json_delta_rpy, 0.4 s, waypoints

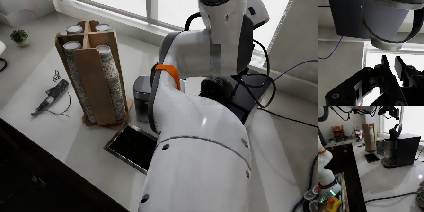R 754 12 492, 67 -14 -73, 17 99 -4, 17. Camera 139 -6 866, 61 27 -75, 41 -91 0

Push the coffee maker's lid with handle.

{"arm": {"position": {"x": 72.1, "y": -12.8, "z": -25.4}, "rotation": {"roll": 2.4, "pitch": 0.5, "yaw": 1.3}, "grip": 0.20}}
